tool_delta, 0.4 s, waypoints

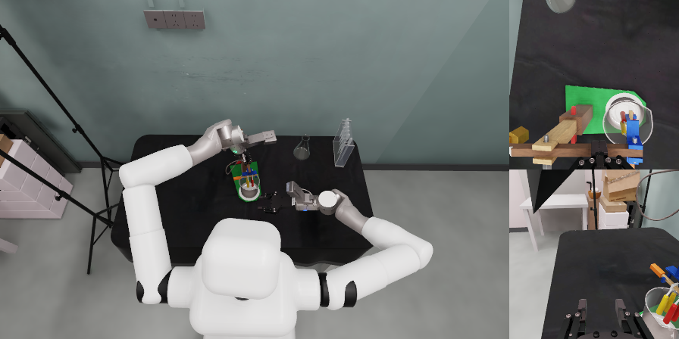R 46 1049 483, -96 26 9, 10 0 100, 37. L -4 1016 670, 28 93 23, 23 17 -96, 0. Camera 1243, 1 85 52, 100 -2 0

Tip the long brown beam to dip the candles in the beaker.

R500500500500500500501 L497502507500499500500
